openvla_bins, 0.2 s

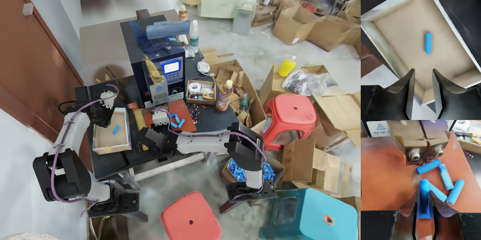R -61 20 861, 0 -63 78, 98 -16 -13, 13. L -348 5 887, 8 -2 100, 91 42 -7, 26. Camera 887, -2 -53 -85

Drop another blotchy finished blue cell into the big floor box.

136 132 108 126 132 127 0 135 131 121 128 129 127 77
